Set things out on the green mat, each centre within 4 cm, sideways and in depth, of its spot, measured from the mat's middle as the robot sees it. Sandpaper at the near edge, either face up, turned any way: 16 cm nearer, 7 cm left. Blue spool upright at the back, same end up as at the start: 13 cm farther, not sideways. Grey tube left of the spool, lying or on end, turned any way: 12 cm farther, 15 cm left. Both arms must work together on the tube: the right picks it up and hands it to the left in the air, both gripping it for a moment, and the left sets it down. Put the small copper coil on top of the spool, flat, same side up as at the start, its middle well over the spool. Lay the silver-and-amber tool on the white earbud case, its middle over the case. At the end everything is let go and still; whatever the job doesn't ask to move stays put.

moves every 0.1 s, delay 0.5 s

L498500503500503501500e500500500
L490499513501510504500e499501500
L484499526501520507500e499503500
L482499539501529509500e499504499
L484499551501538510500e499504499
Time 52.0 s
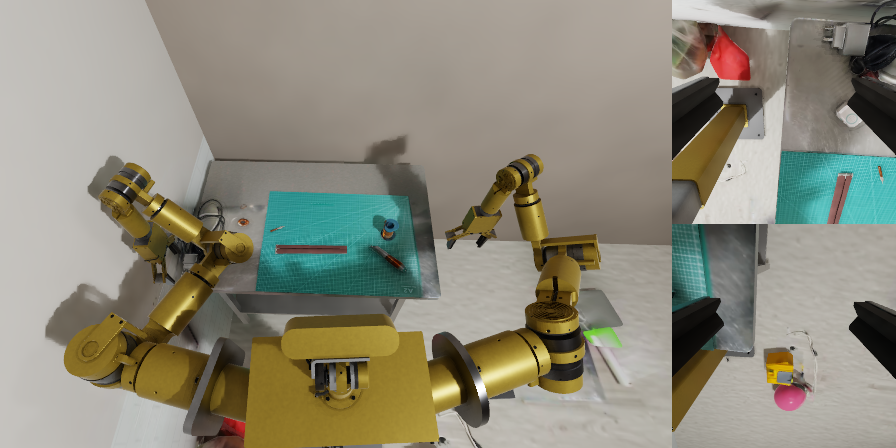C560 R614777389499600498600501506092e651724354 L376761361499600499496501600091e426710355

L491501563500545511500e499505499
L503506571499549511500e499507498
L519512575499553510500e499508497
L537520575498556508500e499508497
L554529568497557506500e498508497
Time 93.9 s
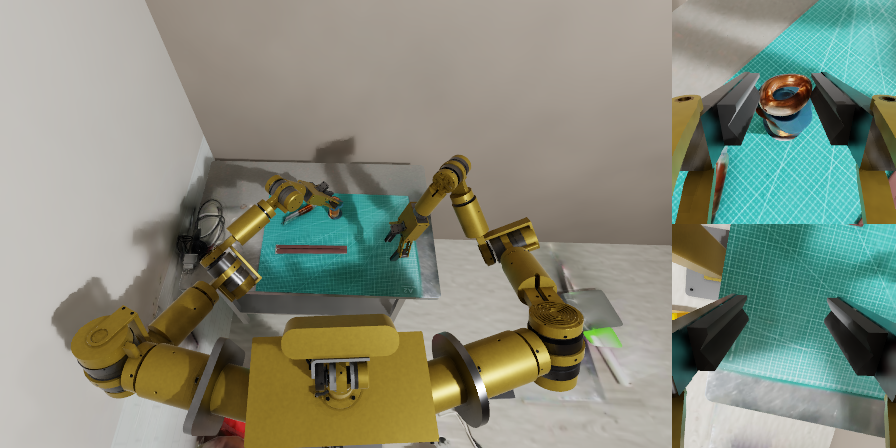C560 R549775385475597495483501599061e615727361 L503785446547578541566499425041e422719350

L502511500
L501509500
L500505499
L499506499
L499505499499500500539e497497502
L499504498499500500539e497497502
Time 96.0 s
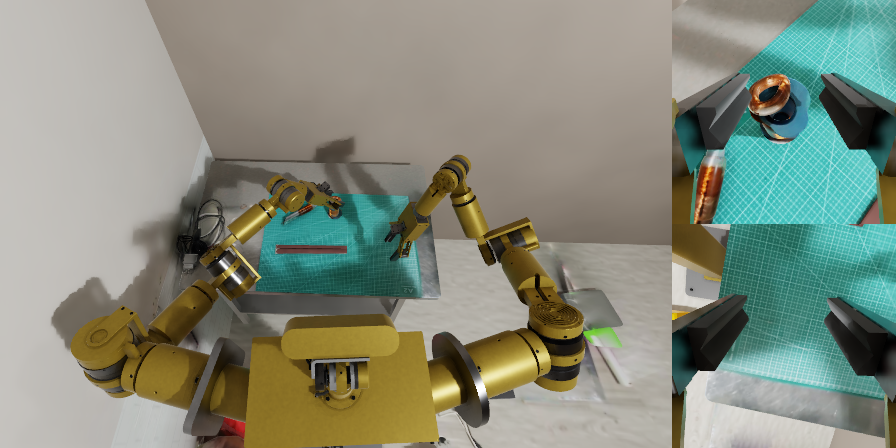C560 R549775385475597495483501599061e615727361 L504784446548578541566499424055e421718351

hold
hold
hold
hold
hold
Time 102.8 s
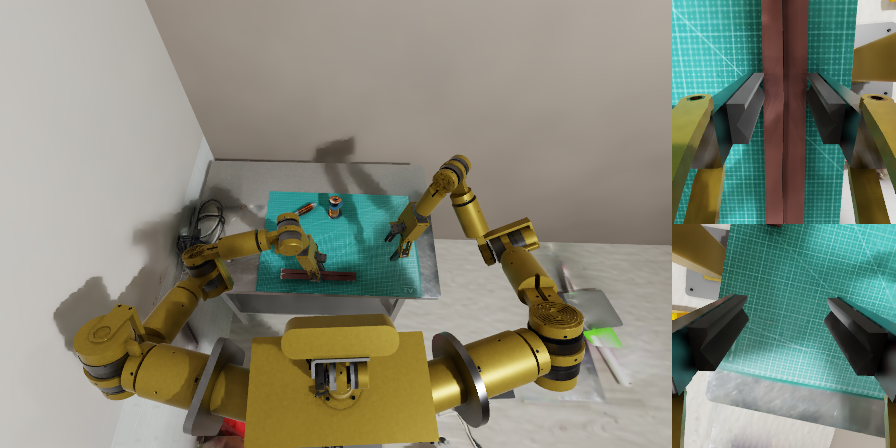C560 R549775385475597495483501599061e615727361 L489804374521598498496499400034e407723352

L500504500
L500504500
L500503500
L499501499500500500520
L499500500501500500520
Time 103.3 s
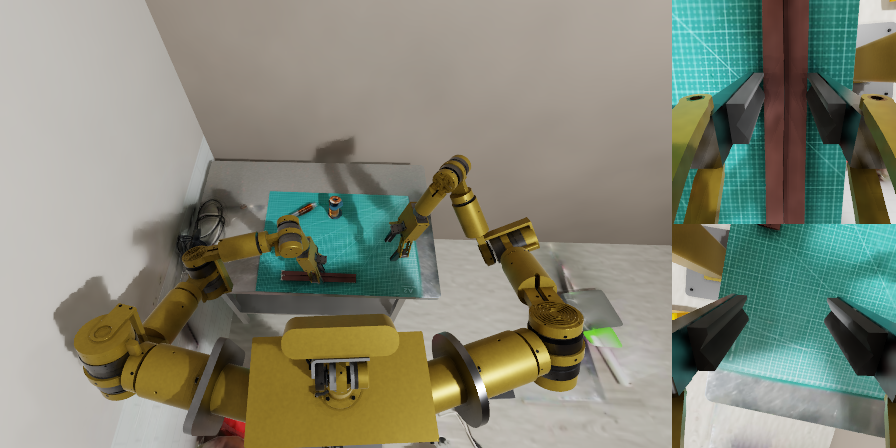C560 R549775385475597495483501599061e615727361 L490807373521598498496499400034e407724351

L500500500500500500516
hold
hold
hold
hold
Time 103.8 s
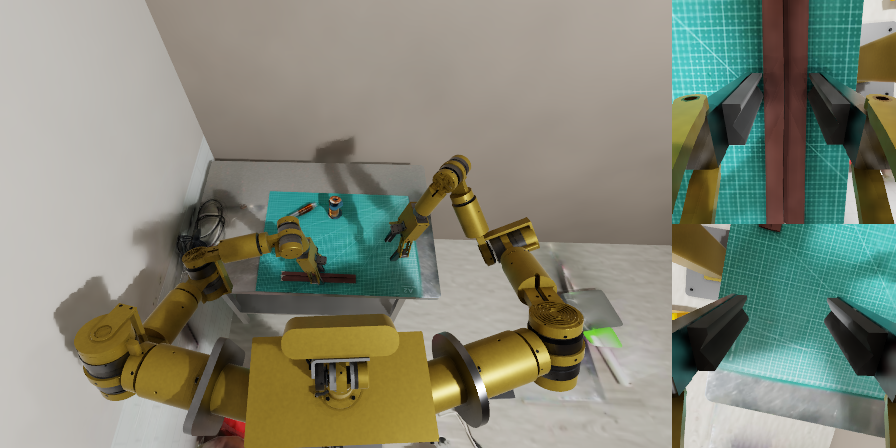C560 R549775385475597495483501599061e615727361 L489808373521598499496500400050e407725351

L500494500500500500522
L500488500500500500522
L500491500500500500514
L501496501
hold
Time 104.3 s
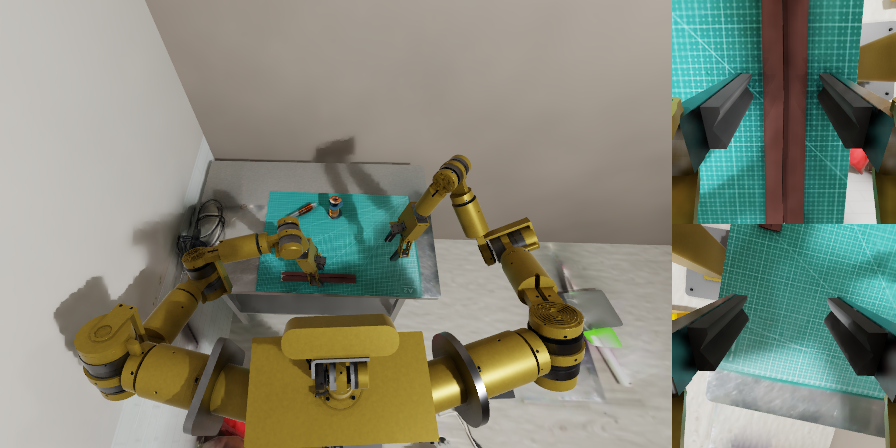C560 R549775385475597495483501599061e615727361 L489808373521598498496499400052e407725351

hold
hold
hold
L491482497499504499500e490495505
L469442490498514497500e469482515
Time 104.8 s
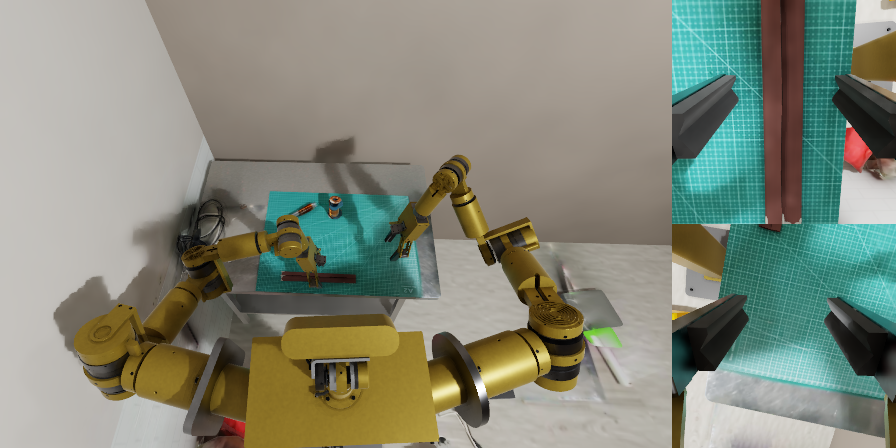C560 R549775385475597495483501599061e615727361 L489806373521598498496499400073e404722353

L450414488499521495500e453473519
L455428495502517495500e459476514
L479468502503506497500e480489506
L495493503
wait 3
L502501502499499500500e503499500
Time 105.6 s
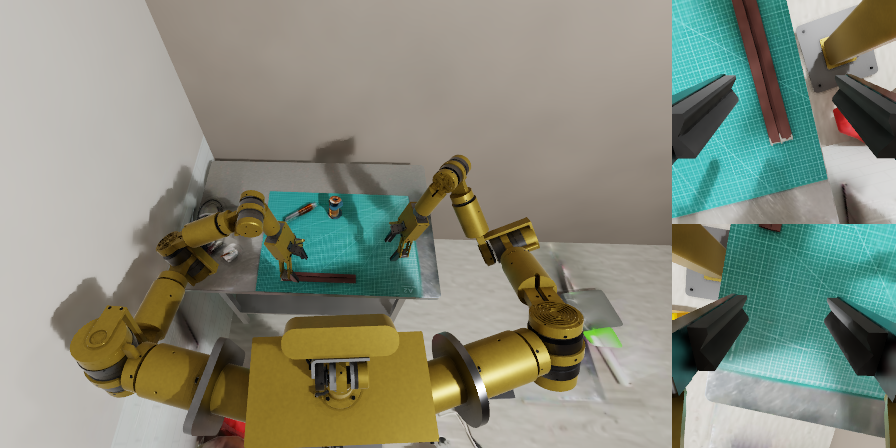C560 R549775385475597495483501599061e615727361 L473777367525596492471499404073e392715357

L510503508499493500500e507499500
L520506517499486499500e511498500
L527510525499481499500e516497500
L532512534499476499500e520497499
L535514541500472498500e524497498
L535515548501470497500e525496497
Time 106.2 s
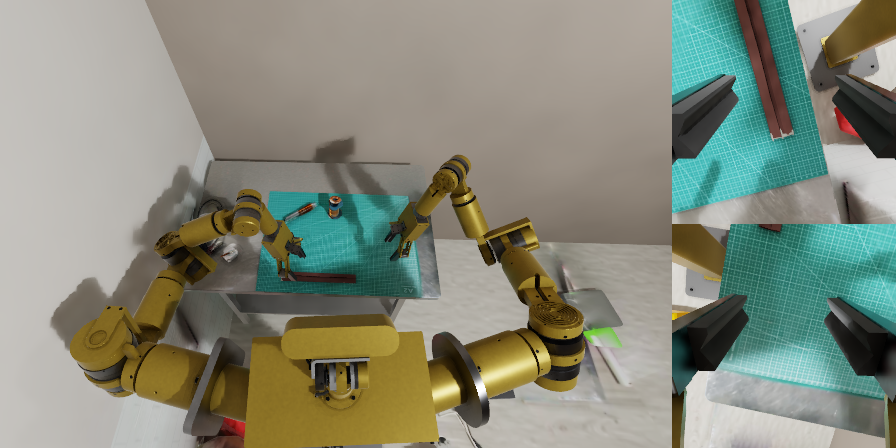C560 R549775385475597495483501599061e615727361 L473777369525596492473499404073e392714357

L533514555503469496500e527495496
L529512561504468496500e529495495
L524509563506468495500e530495494
L519503564508470494500e528495493
L514499562508473493500e528494492
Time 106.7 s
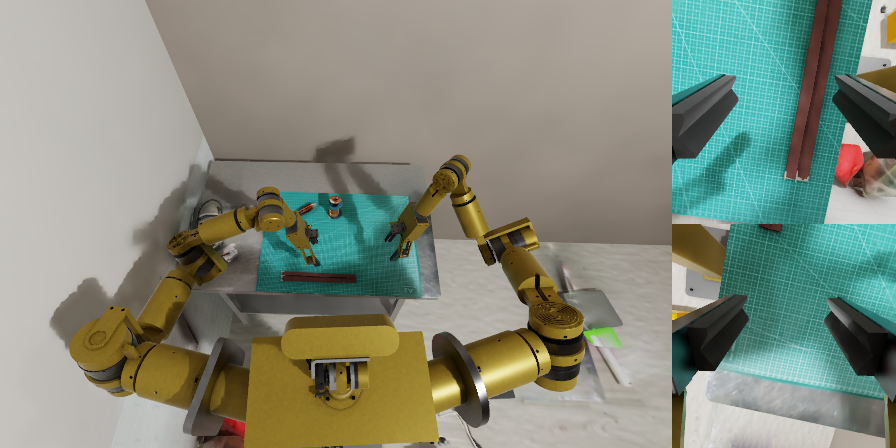C560 R549775385475597495483501599061e615727361 L490784390531595506525498403073e403713357

L511493558509476493500e527494491
L509487552510480493500e524495491
L506486544509483493500e521495491
L504486535507487494500e518495492
L503488525506491496500e514496494
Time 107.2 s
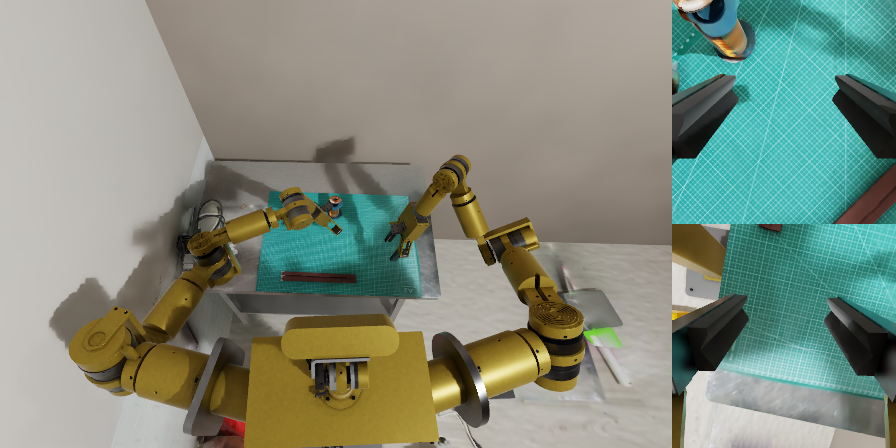C560 R549775385475597495483501599061e615727361 L500788422529590532572501431073e416710355

L502492514504495498500e508497496
L500497504e504499498
hold
hold
hold
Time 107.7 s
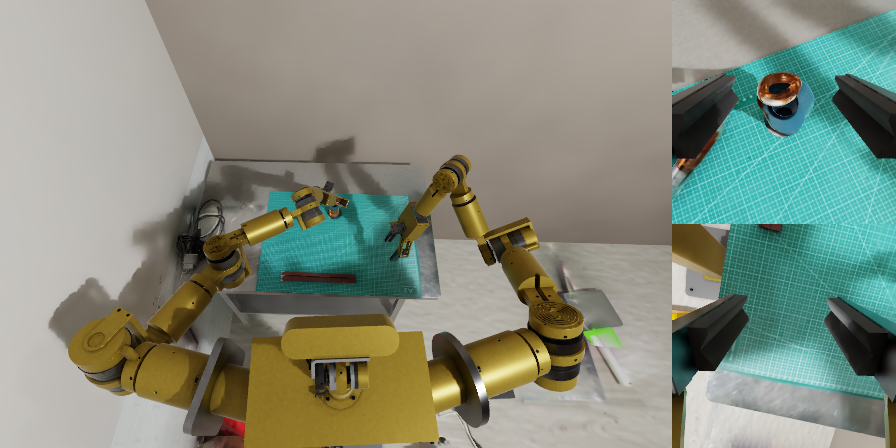C560 R549775385475597495483501599061e615727361 L503782447525580555591499460073e427708351

hold
L501504500500500500484
L501507501500500500484
L500508500500500500490
L500508500
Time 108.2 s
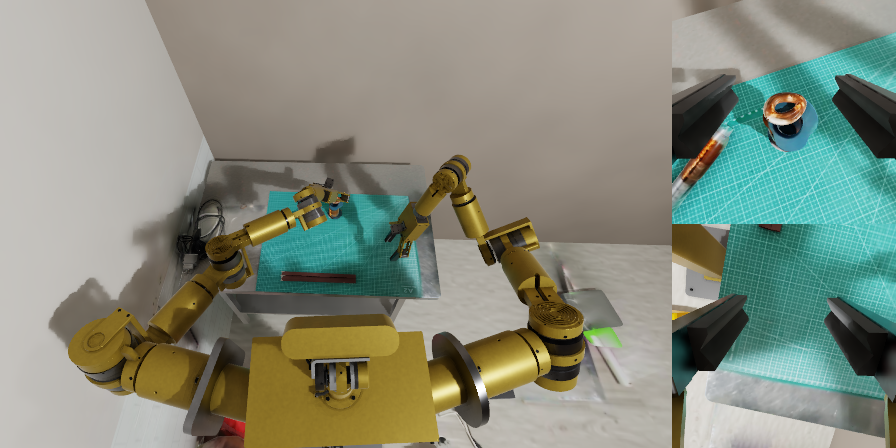C560 R549775385475597495483501599061e615727361 L503780450524578558593500462073e428708351

L500507500
L499506500
L500505500e500496501
L500505500e501495501
L497503503
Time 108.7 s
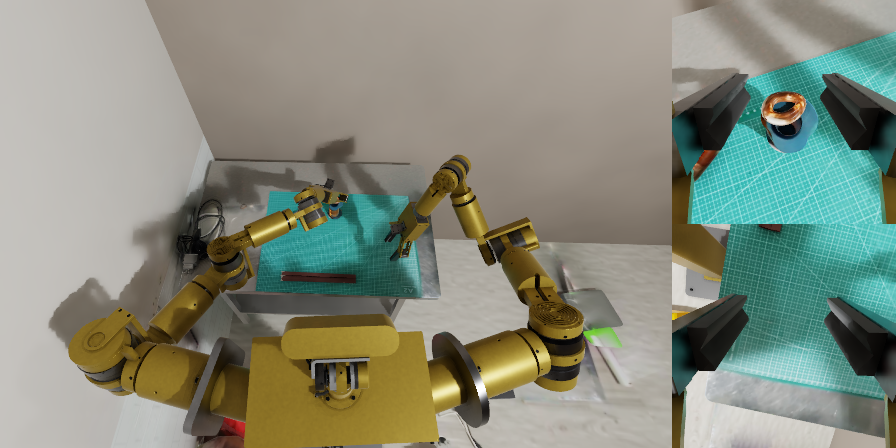C560 R549775385475597495483501599061e615727361 L503781450524578558593499462056e429708350

L499503501
L500503500
L500503500
L500503500
L500503500
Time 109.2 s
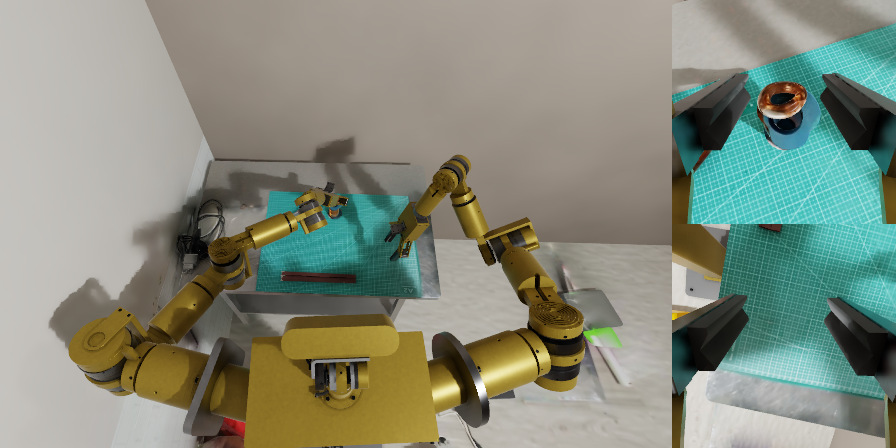C560 R549775385475597495483501599061e615727361 L503786450524578558593499462056e430709350

L500503500
L500503500
L499503500e500495502
L500503500e499494502
L498503501
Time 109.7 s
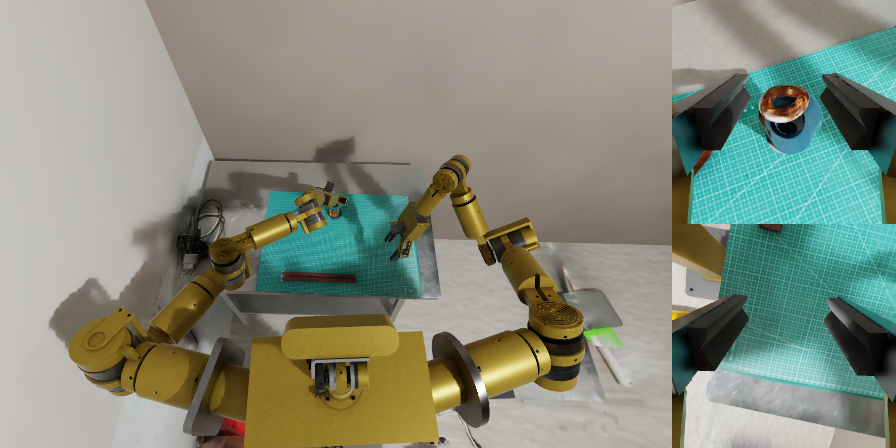C560 R549775385475597495483501599061e615727361 L503786451524578558593499462056e430709349

L498500501
L499502500
L500503501
L500503500
L500502500
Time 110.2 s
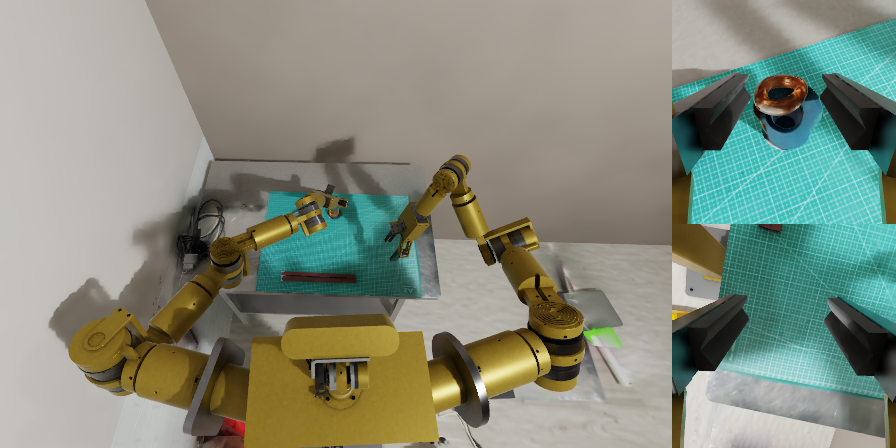C560 R549775385475597495483501599061e615727361 L503789450524578557593499462056e430709349

hold
hold
hold
hold
hold
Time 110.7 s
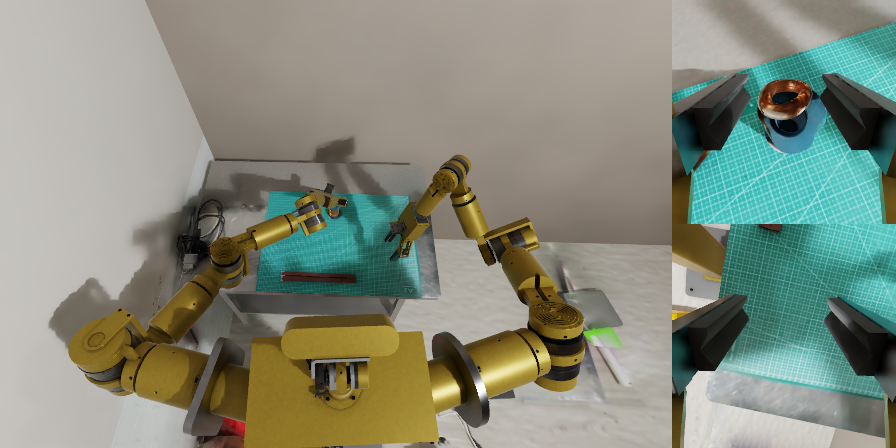C560 R549775385475597495483501599061e615727361 L503789451524578558593499462056e430708349

L500502499
L500503499
L500502500500500500461
L500500500500500500461
L500500500500500500473
L500500500500500500477
L500500500500500500477
L500500500500500500477
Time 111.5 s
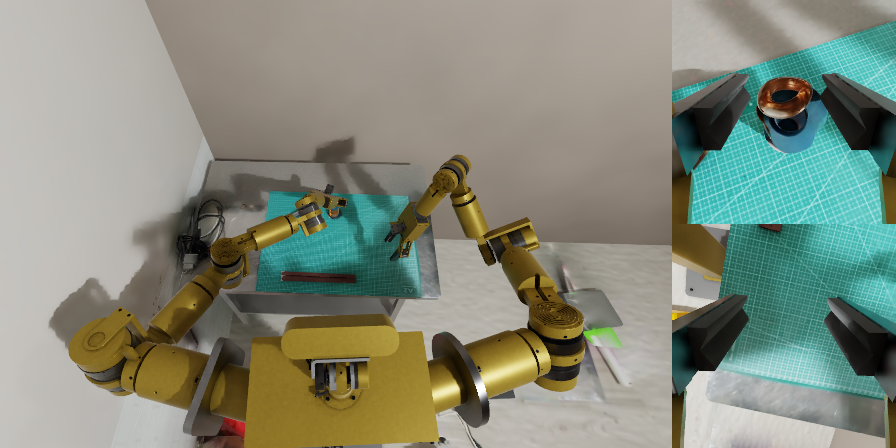C560 R549775385475597495483501599061e615727361 L503789450524578558593500462051e430709349

L500494500
L500489499
L500492498
L500496498
L500498498
L500499498e498494503
L500499498e498493503
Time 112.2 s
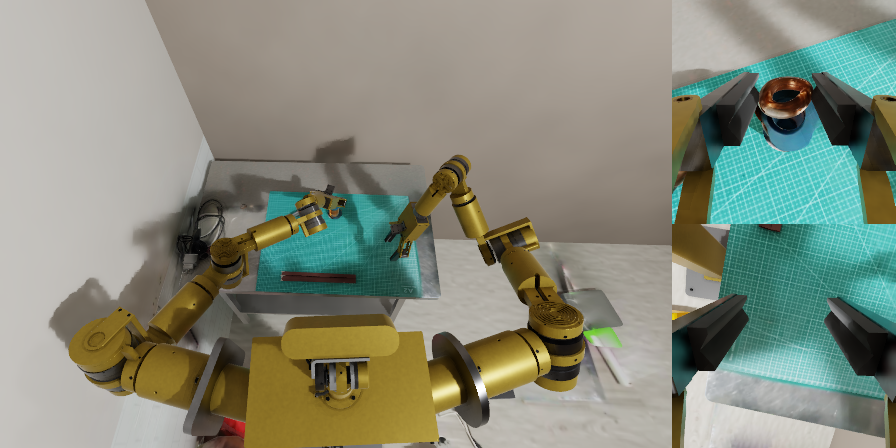C560 R549775385475597495483501599061e615727361 L503789450524578558592500462041e430709349

L499498500
L500498499
L500499498
L500499499
L500499499
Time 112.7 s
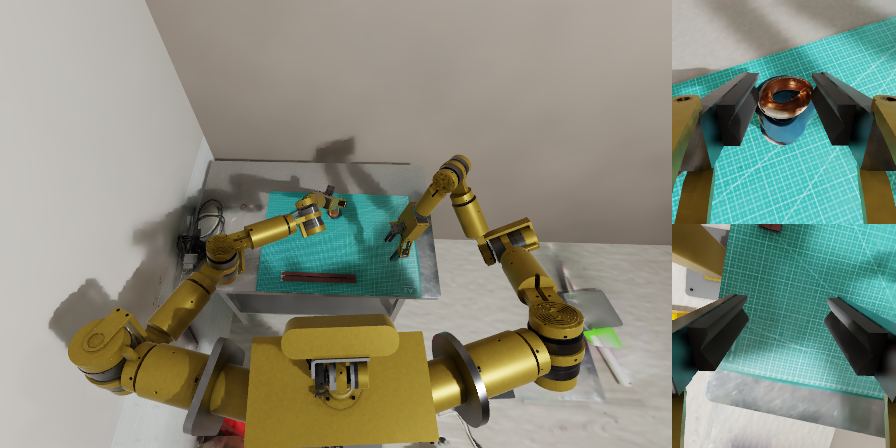C560 R549775385475597495483501599061e615727361 L503788448524578557593499462041e428707351

L501499498
L500499498
L500499498
hold
hold
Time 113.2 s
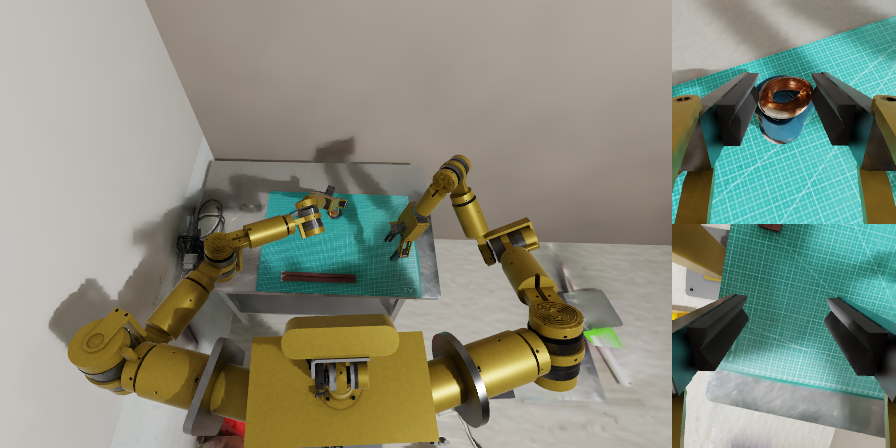C560 R549775385475597495483501599061e615727361 L504787447524578558592499462041e426707352

Le500495502
Le500495502
L499498501
hold
hold
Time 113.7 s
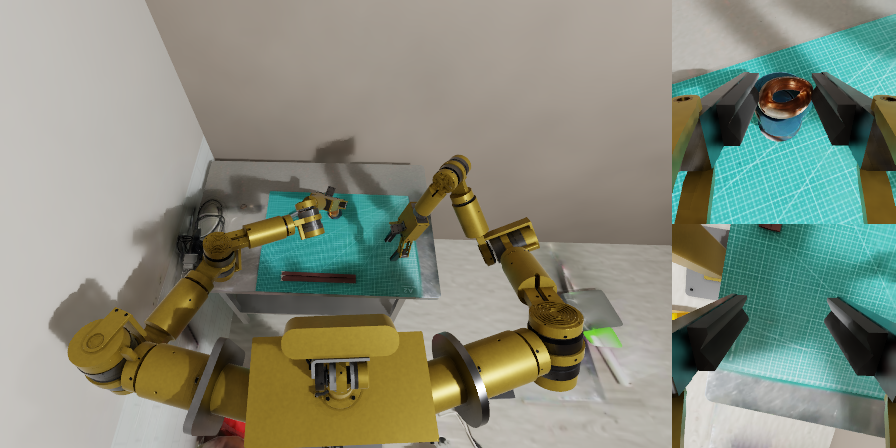C560 R549775385475597495483501599061e615727361 L504787446524578558592500462041e426706352

hold
hold
hold
hold
L499504501
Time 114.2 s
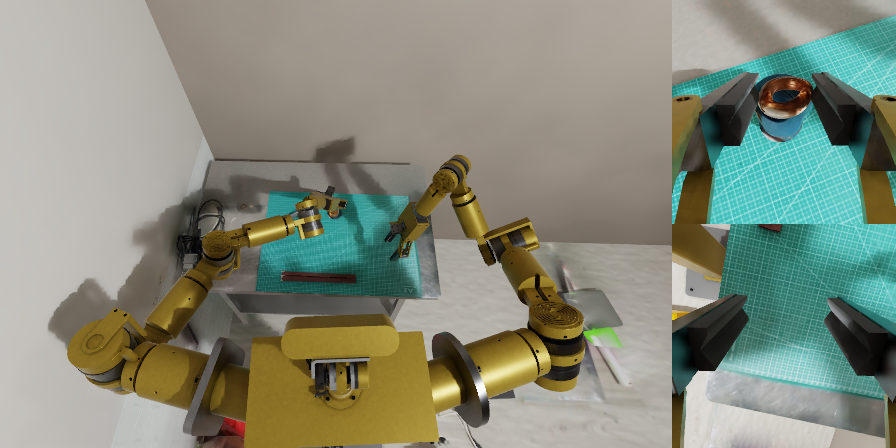C560 R549775385475597495483501599061e615727361 L504787446524578558592500462041e425705353

L499507501
L500507501
L500505500
L500505499
L500504499499500500515
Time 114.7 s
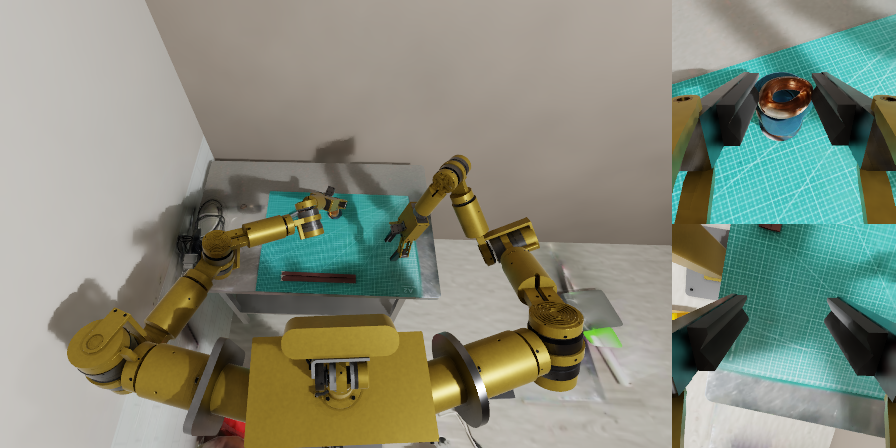C560 R549775385475597495483501599061e615727361 L504787446524578558593500462041e425705353

L500501500499500500515
L501499500500500500513
hold
hold
hold
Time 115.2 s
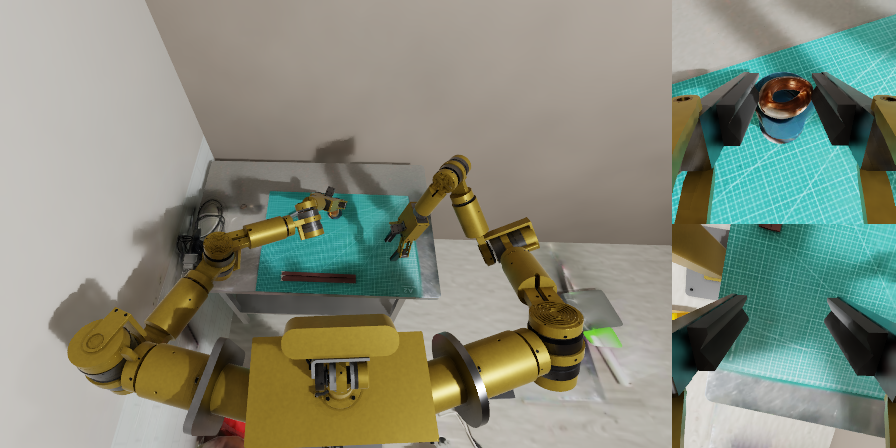C560 R549775385475597495483501599061e615727361 L503789447524578558593499462042e426706352

hold
L500494500500500500520
L500488500500500500520
L501485500500500500513
L500485501
L501491501
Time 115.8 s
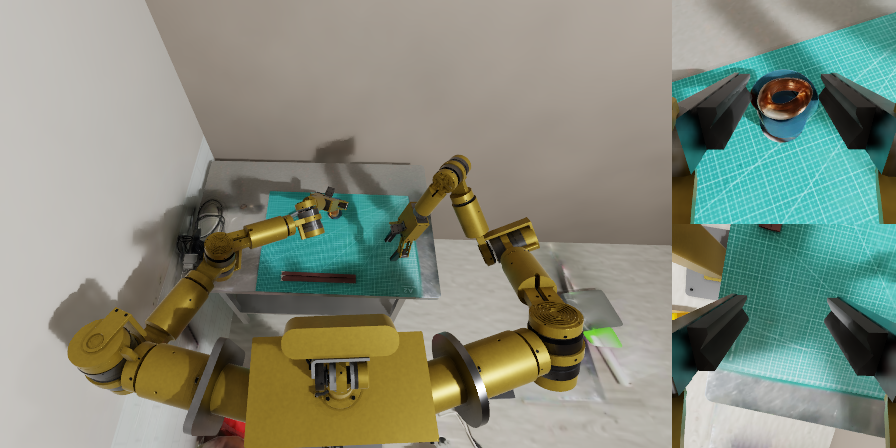C560 R549775385475597495483501599061e615727361 L503789447524578558593500462054e427706352

L500498501
hold
hold
L486496498497499502500e494493505
L460488487488498506500e483477512
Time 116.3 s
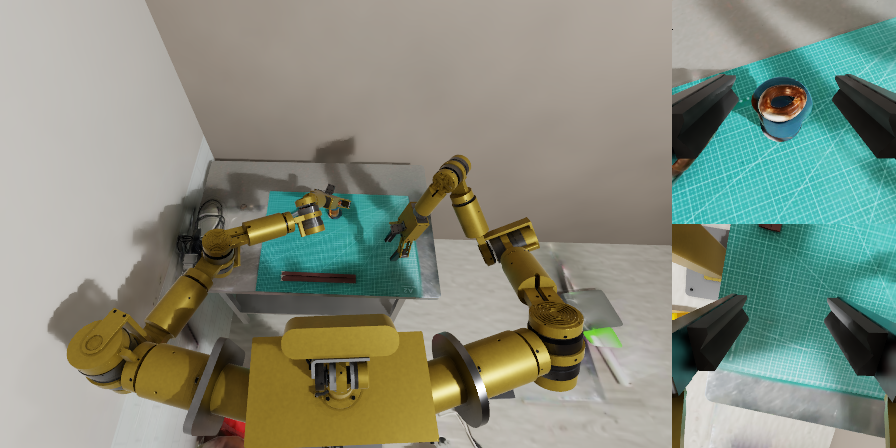C560 R549775385475597495483501599061e615727361 L504784447524578557593499462073e425703353

L448477473482500508500e476465516
L461474474486501505500e479470512
L486484491495500501500e490486505
L496495501
hold
hold
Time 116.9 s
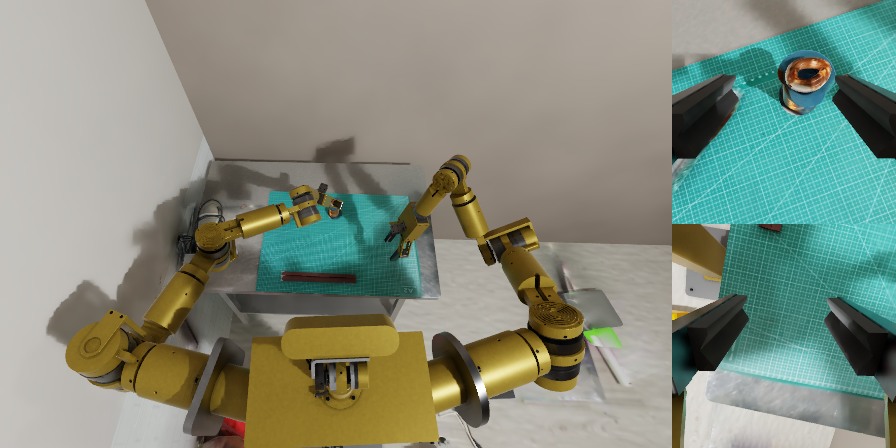C560 R549775385475597495483501599061e615727361 L493782440518587546593501463073e422699356

hold
hold
hold
hold
hold
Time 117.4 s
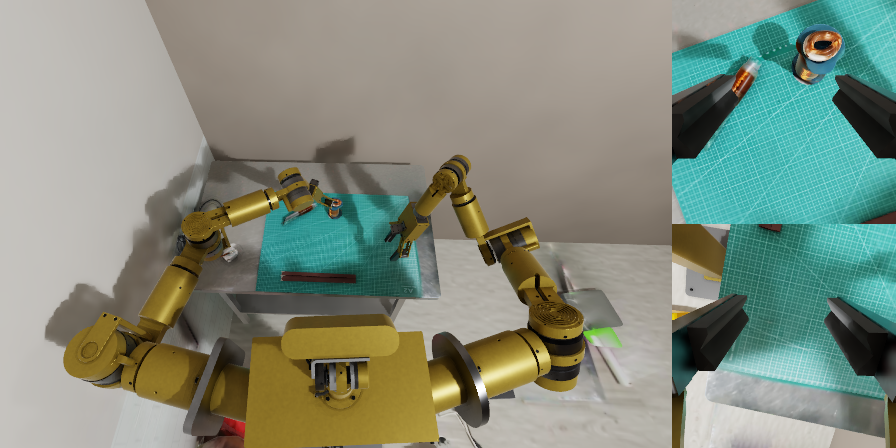C560 R549775385475597495483501599061e615727361 L487776436517591539592499462073e417691358

hold
hold
hold
hold
hold
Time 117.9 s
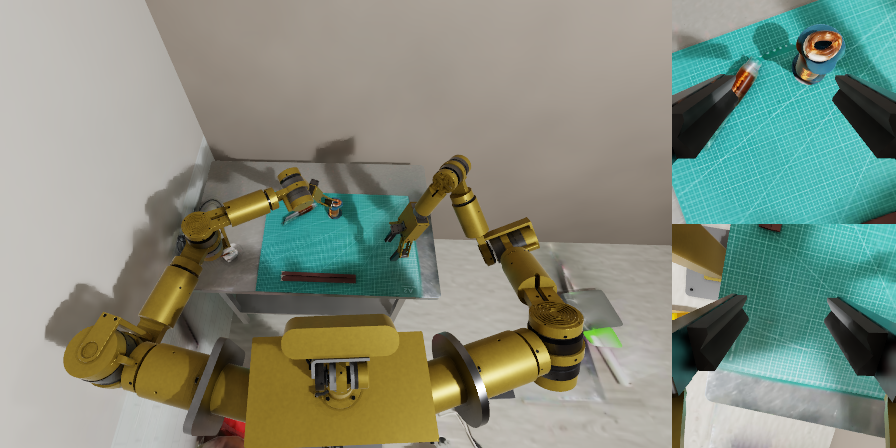C560 R549775385475597495483501599061e615727361 L487776436517591539592499462073e417691358

hold
hold
hold
hold
hold
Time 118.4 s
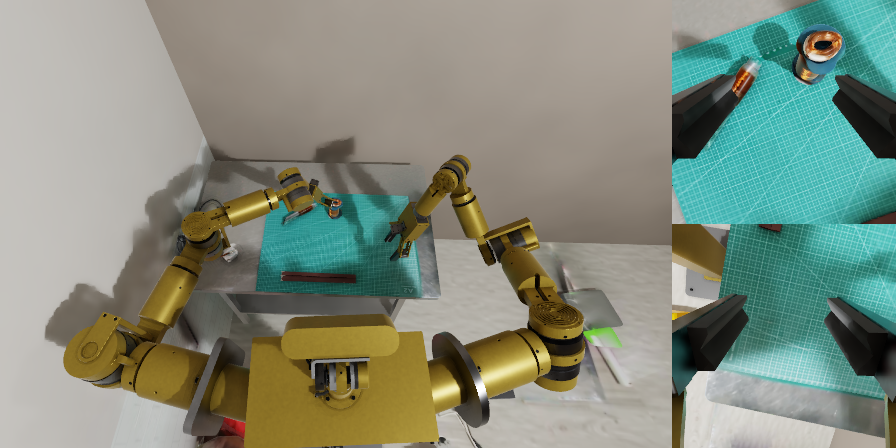C560 R549775385475597495483501599061e615727361 L487776436517591539593499462073e417691358

done
